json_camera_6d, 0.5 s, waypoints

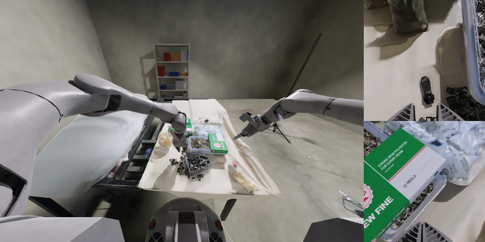R 378 128 732, -29 56 77, 81 -29 51, 0. L -1 222 757, 3 68 73, 99 6 -10, 23. Base. Camera 621, 0 -87 -50
{"right": {"position": [0.378, 0.128, 0.732], "rotation": [-0.509, -0.775, 0.375, 0.811, -0.287, 0.510], "gripper": 0.000}, "left": {"position": [-0.001, 0.222, 0.757], "rotation": [0.107, -0.731, 0.674, 0.994, 0.056, -0.097], "gripper": 0.023}, "base": [0.000, 0.000, 0.000]}

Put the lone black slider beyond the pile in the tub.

{"right": {"position": [0.378, 0.128, 0.732], "rotation": [-0.510, -0.774, 0.375, 0.811, -0.287, 0.510], "gripper": 0.000}, "left": {"position": [0.001, 0.224, 0.764], "rotation": [0.086, -0.732, 0.676, 0.996, 0.045, -0.078], "gripper": 0.024}, "base": [0.000, 0.000, 0.000]}
